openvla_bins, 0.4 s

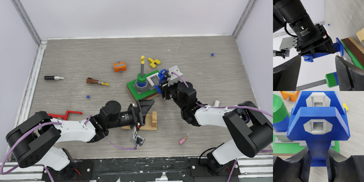R 121 -31 1006, -45 -60 66, 89 -40 23, 24. L 54 64 896, 94 -10 32, -25 41 88, 62. Camera 959, -1 -51 -86

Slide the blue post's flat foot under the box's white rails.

128 129 134 127 129 128 38 128 128 128 128 128 128 178
